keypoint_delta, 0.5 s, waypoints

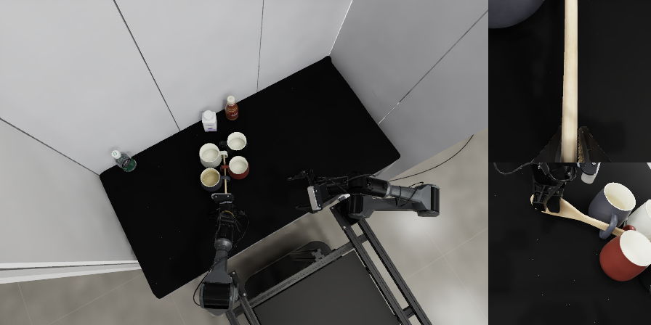R 182 1150 221, -81 58 -3, -26 -32 91, 99. L -70 1366 197, -4 92 40, 100 2 5, 6. Camera 1414, 0 96 28, 100 0 0

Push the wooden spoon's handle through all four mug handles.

R500500500501501496499498504 L497499562494499499505500500
